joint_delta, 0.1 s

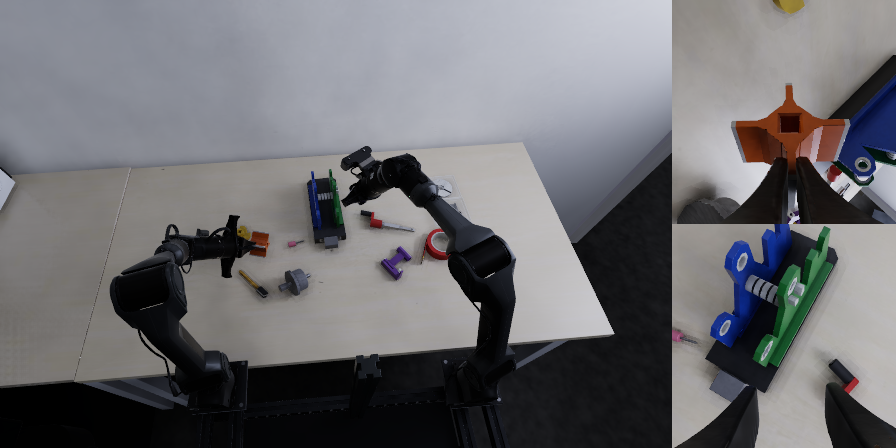R joints 27 114 -100 10 53 -14, 437 -44 201, 37 34 -86, 61 -79 -5, 36. L joints 16 100 -43 -70 44 4, 347 254 96, 45 -54 -71, 77 -18 62, 5. Camera -173 20 1005, 54 0 -84, -2 -100 -1

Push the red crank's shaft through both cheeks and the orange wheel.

R468532487502528721499 L320452454605307231495
